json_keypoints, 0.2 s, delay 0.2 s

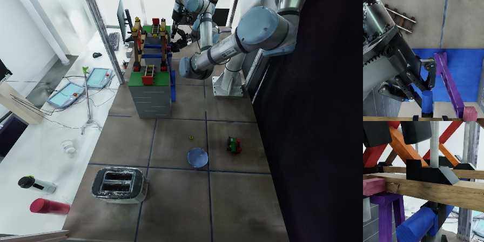R 549 -71 299, 83 53 -18, 54 -84 0, 20. L 498 -67 423, 27 1 -96, -7 100 -2, 31. Camera 384 1118 1019, 2 -57 -82, -100 -5 1
{"right": {"points": [449.3, -134.8, 320.5, 537.9, -54.4, 298.8, 559.3, -87.7, 298.7]}, "left": {"points": [464.8, -68.1, 538.5, 495.9, -42.0, 422.8, 499.7, -93.0, 423.6]}}

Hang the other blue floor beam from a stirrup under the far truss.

{"right": {"points": [449.9, -134.9, 330.5, 543.8, -62.7, 309.0, 554.6, -79.5, 308.9]}, "left": {"points": [464.8, -68.2, 538.6, 496.0, -41.9, 422.8, 499.7, -93.4, 423.7]}}
